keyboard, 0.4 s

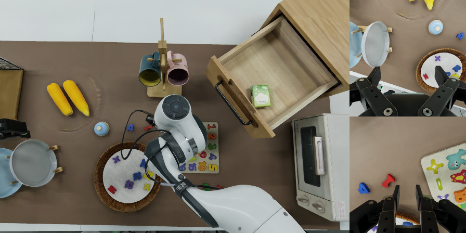R -60 795 71, -19 98 -7, 91 15 -38, 30. L -433 504 10, -1 100 -10, 94 4 34, 87. Camera 859, 0 99 15, 100 0 0

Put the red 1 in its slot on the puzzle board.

R> a32 r4 s1 k7 e28 l1 x1
